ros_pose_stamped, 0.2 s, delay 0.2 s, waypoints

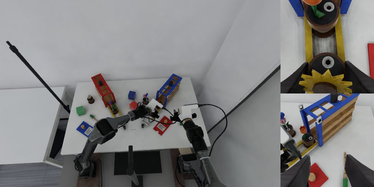R 253 -270 227, 82 7 -56, 9 -100 0, 45. L 350 -131 48, 41 -37 -83, -67 -74 0, 45. Camera -150 -37 1032, 56 -1 -83, -4 -100 -2
right_pose: {position: {x: 0.2530, y: -0.2697, z: 0.2265}, orientation: {x: -0.884, y: -0.039, z: -0.466, w: 0.018}}
right_gripper: {position: 0.0447}
left_pose: {position: {x: 0.3498, y: -0.1313, z: 0.0481}, orientation: {x: 0.893, y: -0.345, z: 0.269, w: 0.103}}
left_gripper: {position: 0.0449}

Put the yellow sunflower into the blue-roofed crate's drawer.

right_pose: {position: {x: 0.2528, y: -0.2695, z: 0.2271}, orientation: {x: -0.883, y: -0.040, z: -0.467, w: 0.018}}
right_gripper: {position: 0.0455}
left_pose: {position: {x: 0.3518, y: -0.1294, z: 0.0481}, orientation: {x: 0.894, y: -0.340, z: 0.271, w: 0.106}}
left_gripper: {position: 0.0439}
